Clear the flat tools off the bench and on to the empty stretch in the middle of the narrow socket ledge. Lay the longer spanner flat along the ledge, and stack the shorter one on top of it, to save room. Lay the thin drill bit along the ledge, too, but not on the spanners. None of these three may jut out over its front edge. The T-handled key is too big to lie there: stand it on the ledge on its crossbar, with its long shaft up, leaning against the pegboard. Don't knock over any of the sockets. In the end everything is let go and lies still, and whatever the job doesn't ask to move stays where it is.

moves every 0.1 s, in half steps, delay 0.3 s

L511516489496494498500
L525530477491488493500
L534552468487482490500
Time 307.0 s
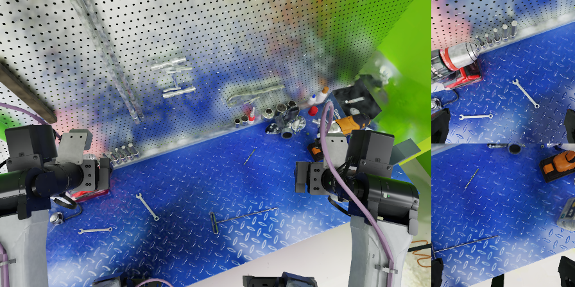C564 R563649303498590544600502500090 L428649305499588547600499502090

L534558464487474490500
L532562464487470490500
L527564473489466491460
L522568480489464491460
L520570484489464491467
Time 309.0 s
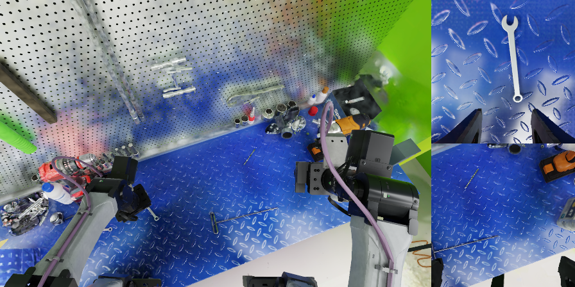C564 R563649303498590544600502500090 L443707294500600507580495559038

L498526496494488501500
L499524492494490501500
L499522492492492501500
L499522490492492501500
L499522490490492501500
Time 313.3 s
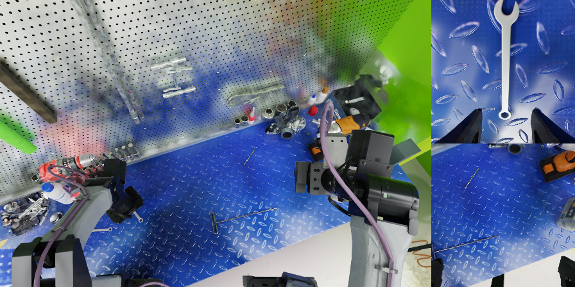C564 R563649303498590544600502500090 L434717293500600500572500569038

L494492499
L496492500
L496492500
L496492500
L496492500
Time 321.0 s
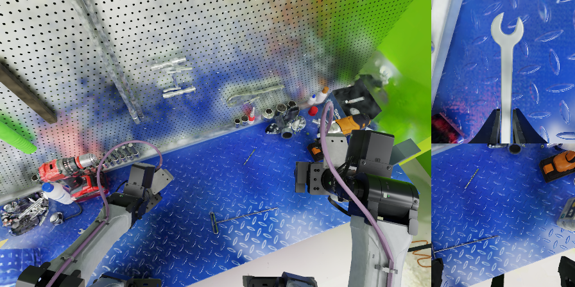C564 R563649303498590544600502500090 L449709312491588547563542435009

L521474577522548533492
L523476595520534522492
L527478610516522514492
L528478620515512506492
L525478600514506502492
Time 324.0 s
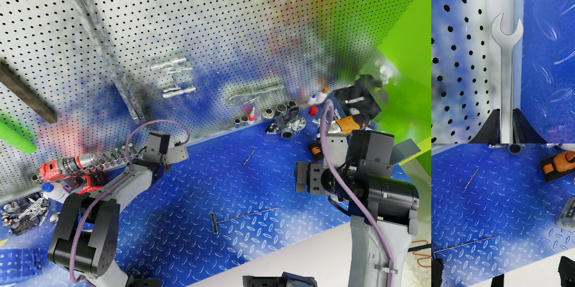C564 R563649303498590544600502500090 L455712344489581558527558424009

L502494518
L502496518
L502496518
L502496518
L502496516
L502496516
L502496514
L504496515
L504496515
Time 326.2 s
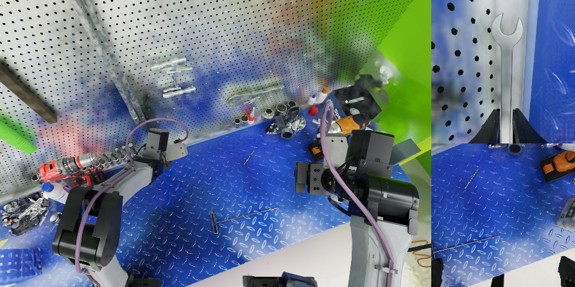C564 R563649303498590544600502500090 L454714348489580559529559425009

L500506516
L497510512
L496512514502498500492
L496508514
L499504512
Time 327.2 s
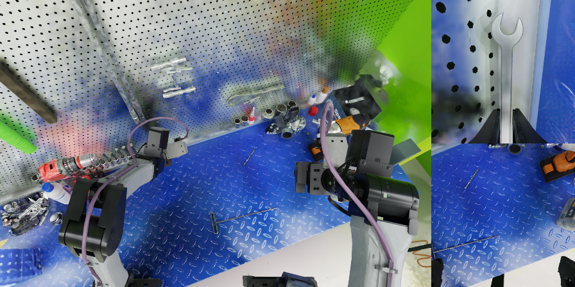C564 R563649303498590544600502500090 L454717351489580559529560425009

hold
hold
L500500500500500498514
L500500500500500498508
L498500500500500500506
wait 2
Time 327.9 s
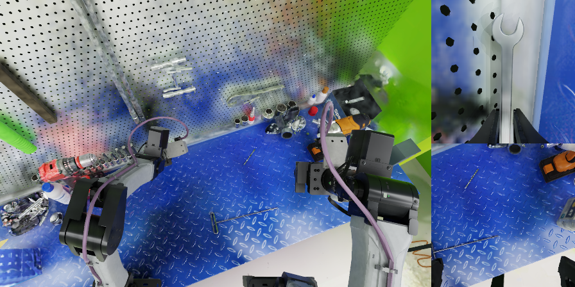C564 R563649303498590544600502500090 L454717352489579560529560426014

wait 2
L502488480
L506472464
L511460437496500502500
L516450413492500501500
L517448403490500503500
L515466423490500503500
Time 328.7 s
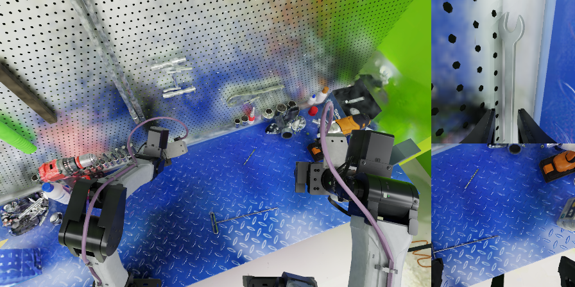C564 R563649303498590544600502500090 L453716350489579560529560426017

L504484414483500504521
L497494401477498507521
L496492383475500509511
L499488407481500508500
L491492406479500508500
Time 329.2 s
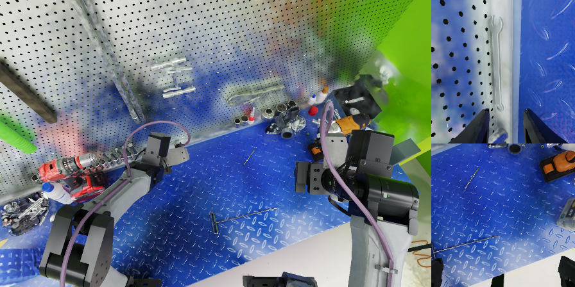C564 R563649303498590544600502500090 L456707339490581558527558423032

L484500399477500509500
L477502383473500511500
L483502401477500507500
L477502405479500508500
L469508400477502509500
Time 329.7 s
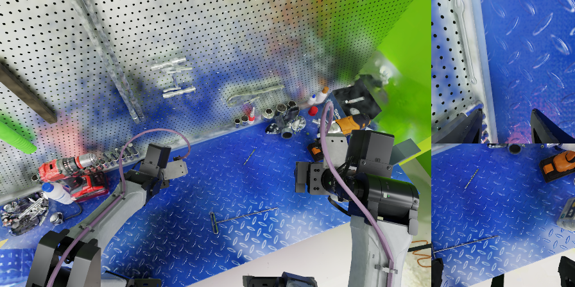C564 R563649303498590544600502500090 L455704322487586549524550417037

L461510385473502511500
L468506408477502509500
L462508411477504509500
L452514408473506509500
L440518394471506509500
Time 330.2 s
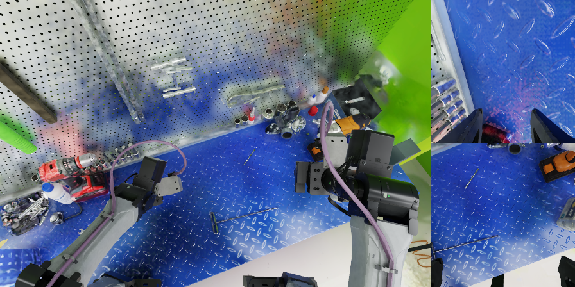C564 R563649303498590544600502500090 L451703308485590541522543412037

L456514412475506507500
L455516416473508505500
L449518416471510505500
L436522406469510506500
L457518420473512505500
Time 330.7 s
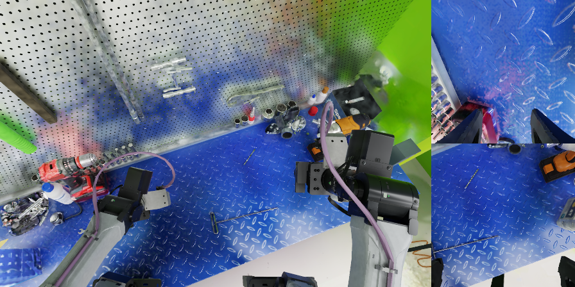C564 R563649303498590544600502500090 L442703298481593533519536409037

L456520424471514503500
L448524428471514503500
L433526420470512502500
L458522433474514501500
L461522439474518501500
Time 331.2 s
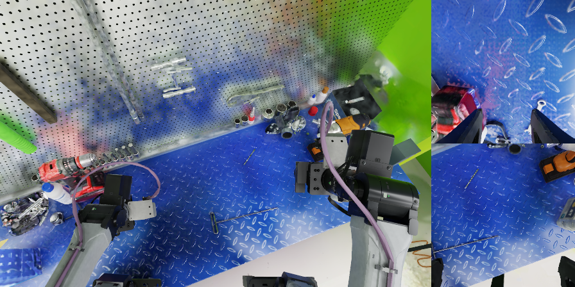C564 R563649303498590544600502500090 L429704288478595522519527405037

L454526442472518499500
L443530439470514499500
L460530447474514499500
L476534461476518497500
L483536470480516498500
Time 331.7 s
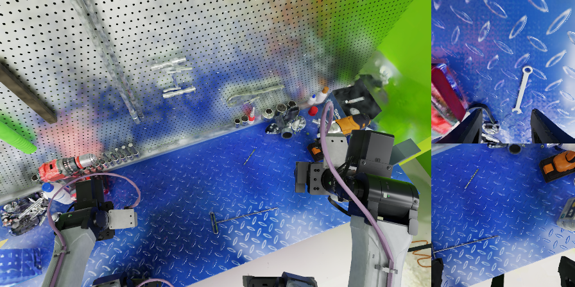C564 R563649303498590544600502500090 L415707280475596511518516403037

L483540470480512498500
L487536472482510498500
L493530473484510498500
L497526473486508498500
L497522471486506498500
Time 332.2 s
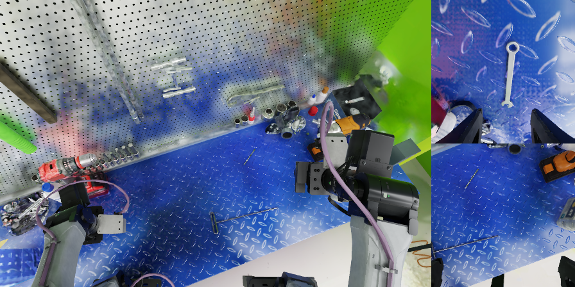C564 R563649303498590544600502500090 L409712277475597504512507401037

L498522470486504498500
L498524470486504496500
L499522470486504496500
L505520470486504496500
L511516471488504497500
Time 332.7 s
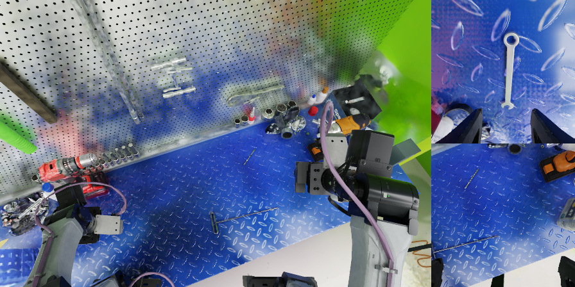C564 R563649303498590544600502500090 L406714277475597503510506401037

L513512471488504497500
L516512470488502497500
L516512470488502497500
L516512470488502497500
L516512470489502495500
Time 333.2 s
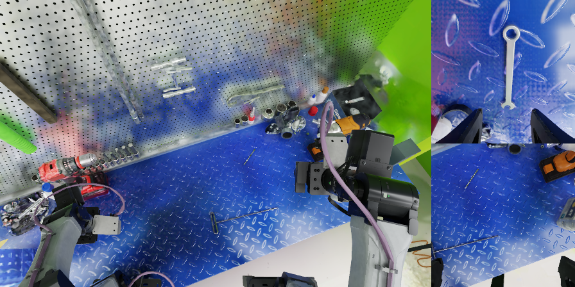C564 R563649303498590544600502500090 L404715277474597502509505401037

L518512470489502495500
L518512470489502495500
L518512470489502495500
L518512470489502495500
L518512470489502495500
L515508476490502497500
L510504481492500497500
L505500489
L503500492
L505498495
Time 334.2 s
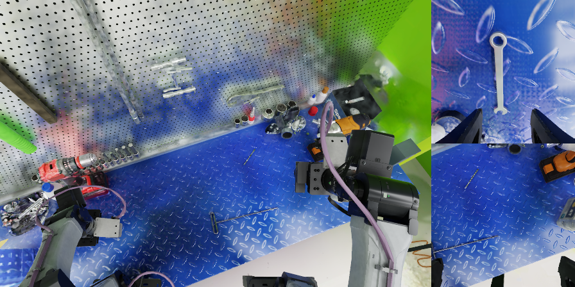C564 R563649303498590544600502500090 L405717275476597499509501400037

L505498495
L503498494
L502498496
L502498496
L502498496
L502498496
L502498496
L502498496
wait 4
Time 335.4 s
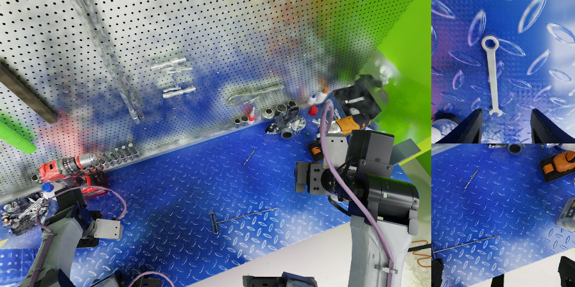C564 R563649303498590544600502500090 L406717274476597498509500400037

L500504504
L499508508
L499510510
L497516512500502500500
L494520513
L494520513
L494520513
L494520513
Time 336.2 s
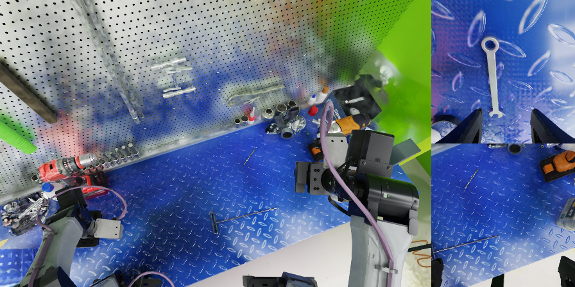C564 R563649303498590544600502500090 L405718274476597497509499400037

L495520511
L495522509
L495522509
L495522509
L495524509
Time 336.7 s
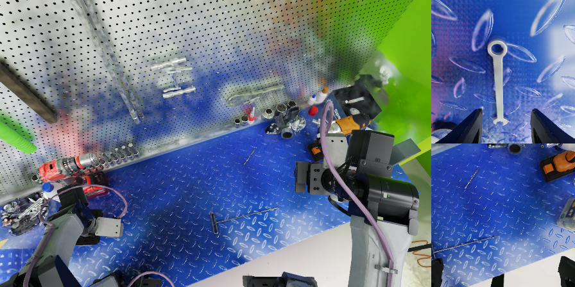C564 R563649303498590544600502500090 L405720276476597497509499400037

L495524509
L495522507
L495522507
L495522507
L497522506
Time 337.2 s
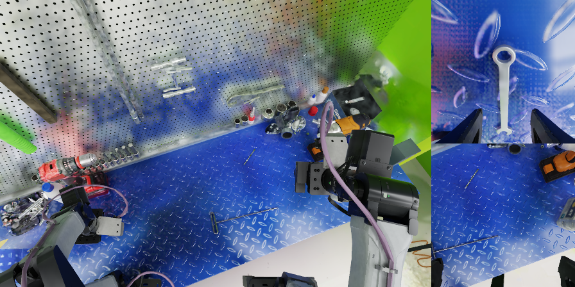C564 R563649303498590544600502500090 L404724277476597497509499400037

L497524506
L497524508
L500500500500500500500
hold
L500498500
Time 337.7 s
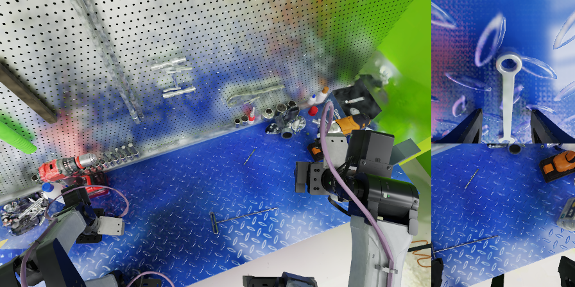C564 R563649303498590544600502500090 L404726277476597497508499400037

hold
L500498502502500500462
L500498502502500500462
L500498502502500500484
L500500502500500500491
L500500502500500500491
L500500502500500500491
hold
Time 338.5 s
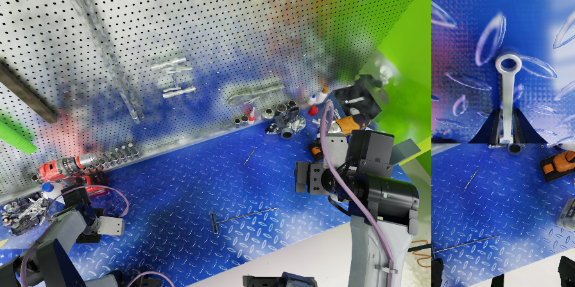C564 R563649303498590544600502500090 L404725277476597497508499400009

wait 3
L504476502504498500491
L508454501506498503491
L538422506517492506491
L567404514527486509491
L584418518527482507491
L585444514522476505491
L577466511518472502491
L549478510514472504491
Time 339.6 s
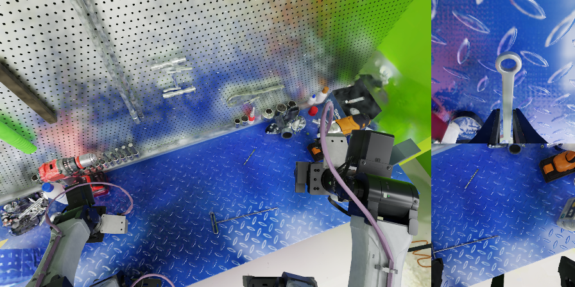C564 R563649303498590544600502500090 L413712281471595511507513401009

L544474521522472505491
L548472536526472505491
L565470550529476507491
L547474544526476505491
L541480549526474503491
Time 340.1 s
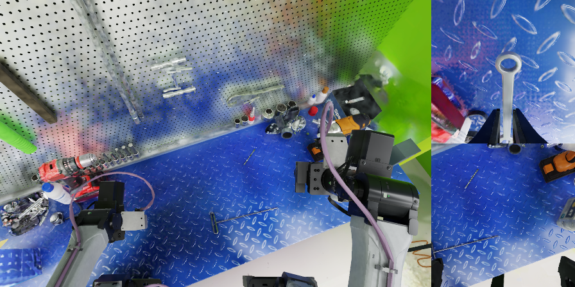C564 R563649303498590544600502500090 L426709282469594514514519403009

L542482553528472503491
L557480565530476505491
L546480558526480503491
L539480565530478503491
L540482573532478502491
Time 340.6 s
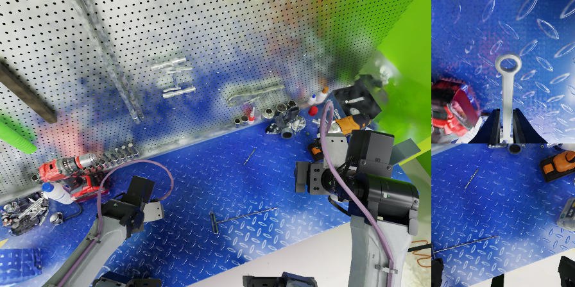C564 R563649303498590544600502500090 L437706289465591522520530407009

L550484586534480504491
L542484573530486501491
L537484579530486501491
L532484584530486501491
L541486597528486501491
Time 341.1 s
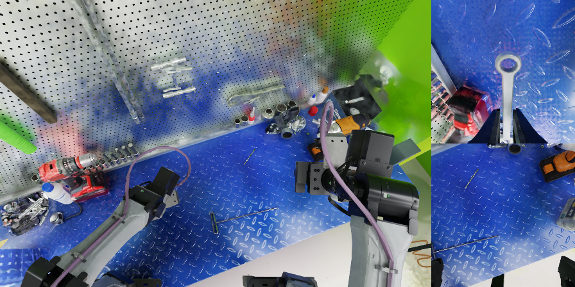C564 R563649303498590544600502500090 L449705301460587530526542413009

L533488580526490501491
L529488582520492498491
L524490585516494500491
L526494602512496499491
L519496581510496501491
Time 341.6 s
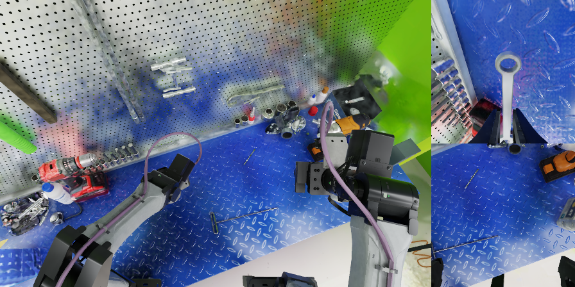C564 R563649303498590544600502500090 L454704312458583536530550419009

L507498581508496501491
L500502587508498503491
L499506597506498503491
L499506578
L494510568
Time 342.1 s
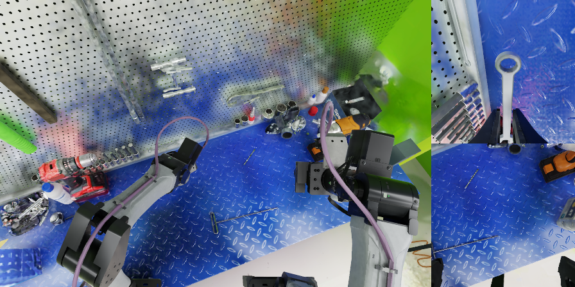C564 R563649303498590544600502500090 L459704328458582538532553421009

L491512557
L489516557
L492516553
L494512548506502499491
L497508544508502499491
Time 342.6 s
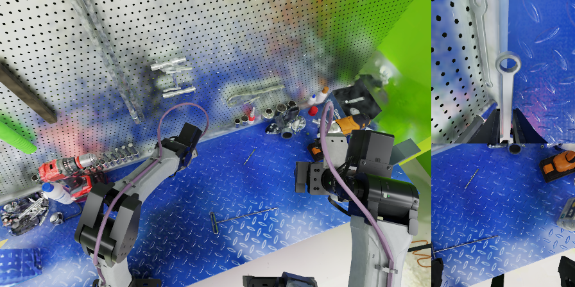C564 R563649303498590544600502500090 L459706338457582538531553421009

L497508540508500499491
L499508540506500499491
L499510540506500499491
L497508540506500497491
L496508532506500497491
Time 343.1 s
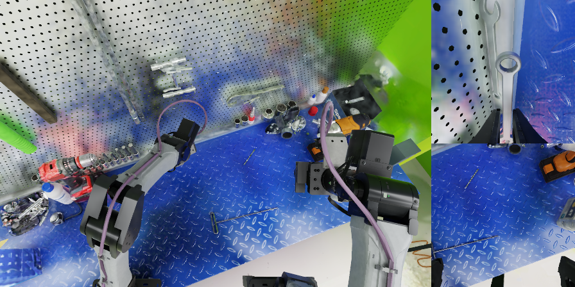C564 R563649303498590544600502500090 L457709343457582538531553421009

L499506528506500497491
L501504524506500497491
L501504522506500497491
L501504522506500499491
L501504522506500499491
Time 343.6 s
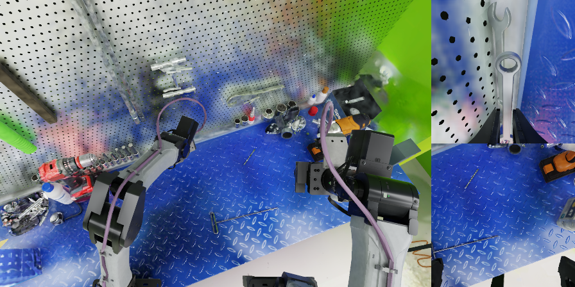C564 R563649303498590544600502500090 L457710346457582538530553421009

L501504522506498499491
L501504522506498499491
L501504522506498499491
L500504520
L500502520
L500502516
L500500516
L498500516
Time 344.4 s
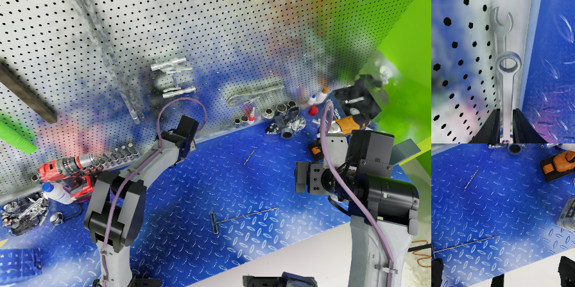C564 R563649303498590544600502500090 L457710346457582539530553421009

L498500516
L498500514
L498500514
L498500514
L498500514
L498500514
L498500514
L499500510
L497500506
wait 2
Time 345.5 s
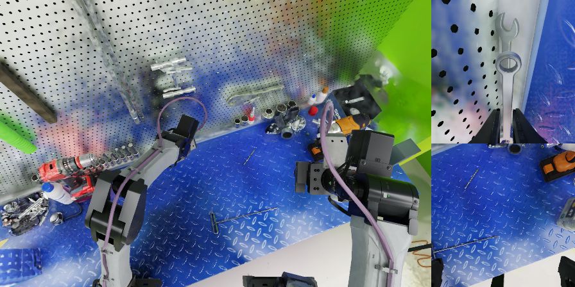C564 R563649303498590544600502500090 L457710348457581540531554422009

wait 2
L495504505
L495510511
L492514515
L492516517
L497508512
L499506512
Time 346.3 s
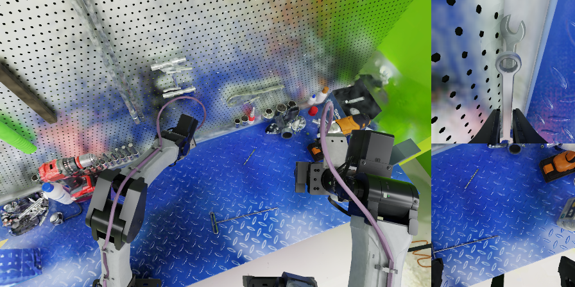C564 R563649303498590544600502500090 L457712350457581540532555423009

L501506512
L499508512
L497512512
L497514510
L499512510
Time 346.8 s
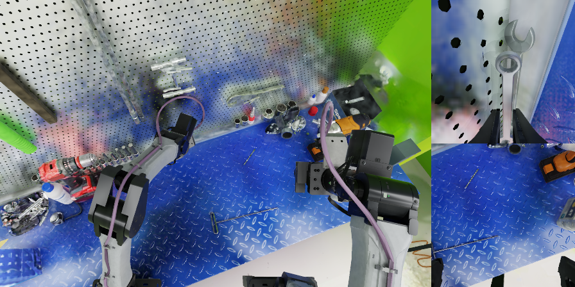C564 R563649303498590544600502500090 L456714352457581540532555423009

L501506506
L504502504
L504498504
L504498502
L504498502
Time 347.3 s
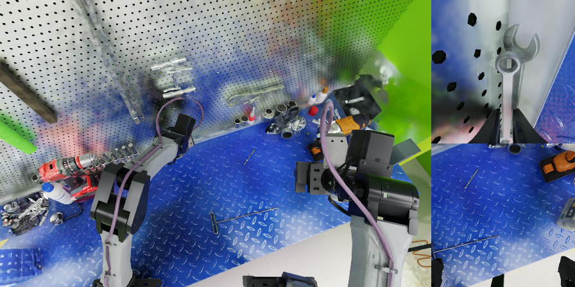C564 R563649303498590544600502500090 L455716353456581540532555423009

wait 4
R491518511498504502500 L502500500498502498514
R484538520494508501500 L502500500498502498507
R474560533492514503500 L506490497500502498505
R473572543489518505500 L510476499
R474576551489524505500 L513468491
R487552543496520502500 L513468491
R485550543496522502460 L512454483509498495500
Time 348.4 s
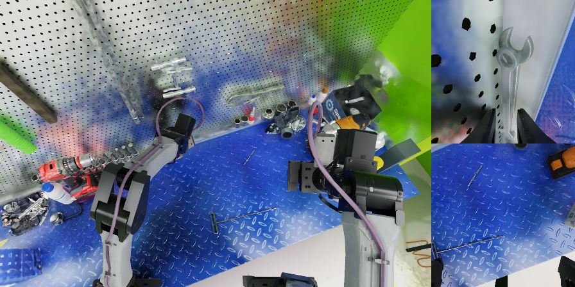C564 R559654305497591541600504499090 L455716352457582539531554422016

R483554544496522500460 L517438478513498489500
R474568551494524501462 L521426472518498484500
R483558538494520501483 L519438476516498486500
R485556539494522501492 L519450478518498480540
R483556542496522500500 L519462478519498476540
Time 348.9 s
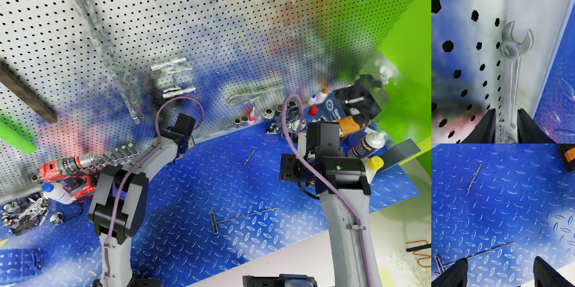C564 R553667314499594534599505489043 L456711351458581541532555423016

R474570549494522499500 L517464472521498472540
R482558536494518499500 L519456488523496475534
R484558536494520499500 L521450492525498473525
R483556540494522499500 L521452492526498471508
R474570549492522499500 L517446492530496467500
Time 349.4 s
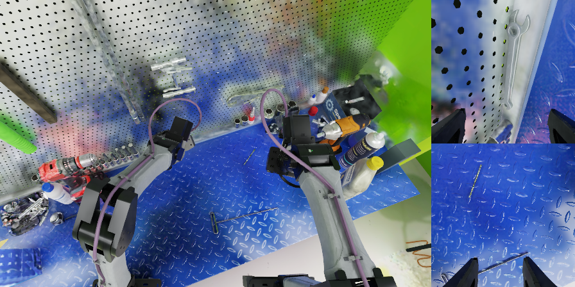C564 R548679321501596529598506479034 L457705346466581548539558429081

R479554540494518499500 L513454493525496473500
R481544544498520500500 L509456491524496471500
R480538552500522498500 L509460489524496471500
R475552561498522498500 L506458483524498467500
R481546546496518498500 L509460489521498472500
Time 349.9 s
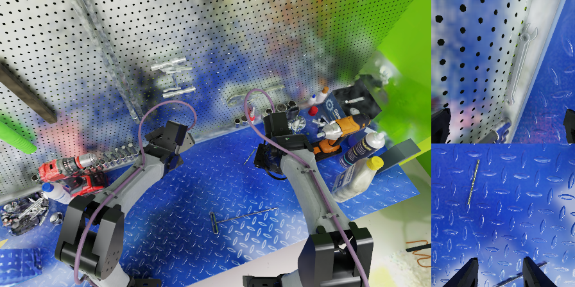C564 R544691326502598521595504470034 L459699345475579556546561436089

R483550540496518498500 L509456491524498471500
R483548544496520498500 L511456489524498469500
R477556556496522496500 L508456483524498467500
R483548540496518496500 L507460489519500472500
R489558529495518495500 L509456491522500470500
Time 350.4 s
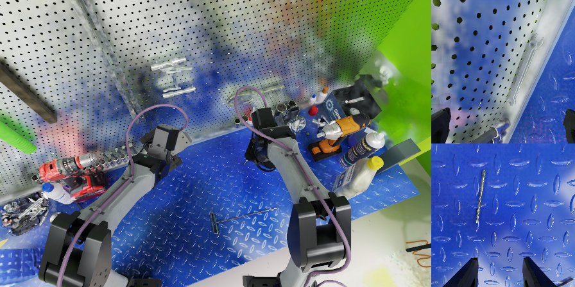C564 R539701336504598518591504459034 L459694343485575564556560443089

R493562527493520495500 L509458489522500468500
R492576535493522495500 L506456481524500465500
R495560526493518495500 L505444478529500457500
R499536508495512495500 L505434478534500452500
R502506502498506496500 L507428479536502448500
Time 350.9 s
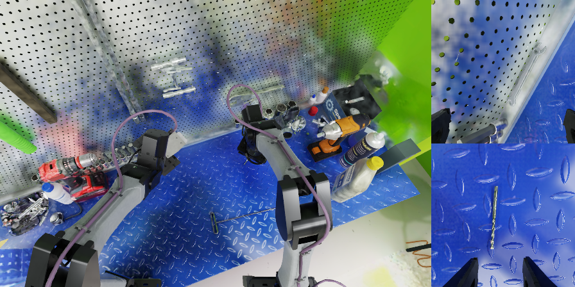C564 R535713344506599513587502450034 L458689340494570571566557450089

R504496504500504496500 L509426479537504446500
R504498502 L509426479537506444500
L507428479537508444500
L507428477535508444500
L509426477535510444500
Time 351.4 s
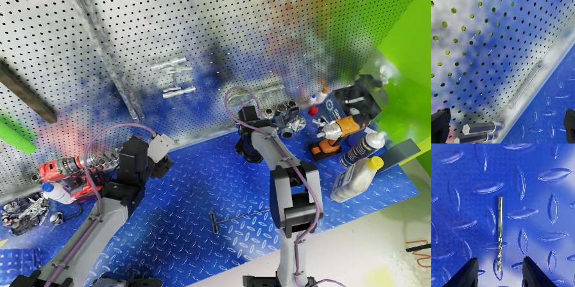C564 R535718345506599511584501446034 L455679336508556582580545461089

L509424475535512444500
L507424473537514446500
R502502496 L507428473534516448500
R501504494 L511432475532516453500
R501506494 L513438477529516459500
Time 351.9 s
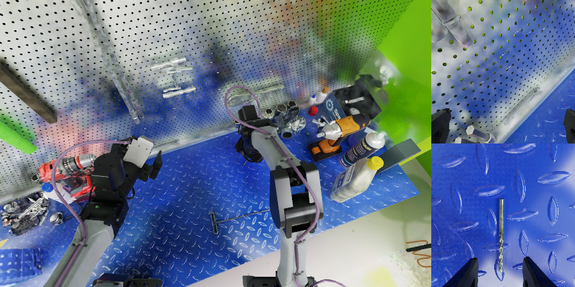C564 R535717346507599512584501446034 L452669332522537591592524468089

R500506496 L516450480522514470500
R500506496 L514456480519514476500
R500506496 L512460479518512480500
R500506496 L509466479518512480500
R500506496 L507468477516512480500
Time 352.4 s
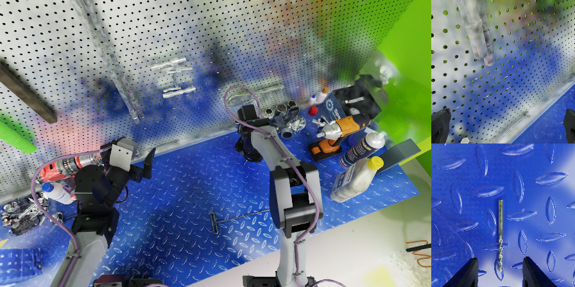C564 R535717345508599512584500445034 L450661330531520593594508467089

R500506496 L507466479516512482500
R500506496 L509464477518510482500
R500506496 L512470479516510488500
R500504498 L512478481513510491500
R500504498 L512482483511508495500
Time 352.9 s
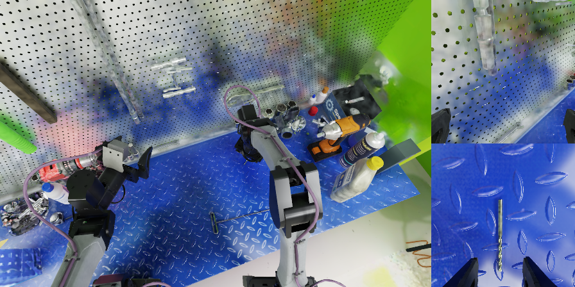C564 R535717345508599511584500445034 L449658329534512593594500466089

R500504498 L512486485508506497500
R500504498 L512490485506506497500
R500504498 L512490485506506497500
L512490485506506497500
L512490485506506499500
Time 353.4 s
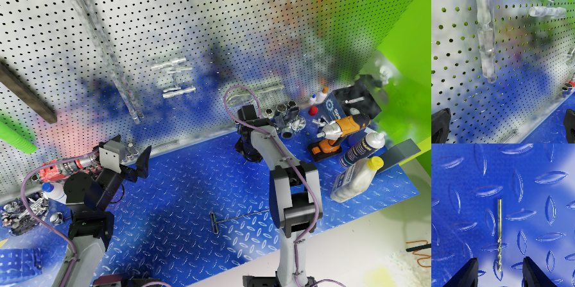C564 R535717345508599511584499445034 L449656328535508593594498465089

L512490485506506499500
L512490485506506499500
L512490485506506499500
L512490485506506499500
L512490485506506499500
L510492487506506499500
L507496491504504498500
L504498496
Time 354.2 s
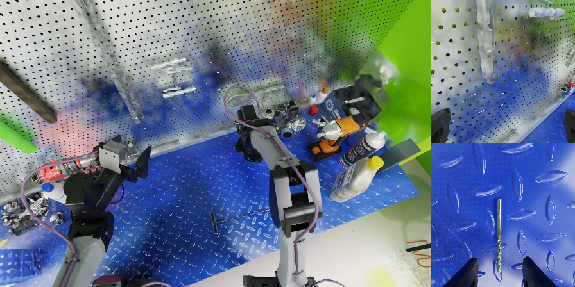C564 R535718345508599511584499445034 L449655327536507593593498464089

hold
hold
hold
hold
hold
